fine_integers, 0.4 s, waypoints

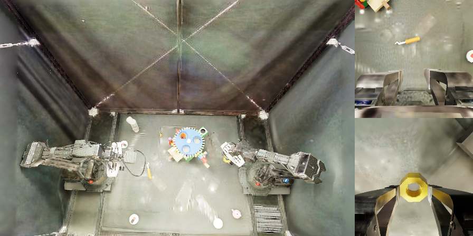R 100 -299 56, 3 4 -100, -77 -64 -5, 36. L 3 255 275, 0 -29 -96, -100 0 0, 30. Camera -223 0 1250, 44 0 -90, 2 -100 1
9963,-29934,5643,-28021,13130,-108,3588,276,25467,27534,20685,-20623,3092,3035

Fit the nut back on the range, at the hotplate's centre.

10796,-27564,8972,-30145,4425,-576,0,218,25505,27549,20680,-20661,3044,2983
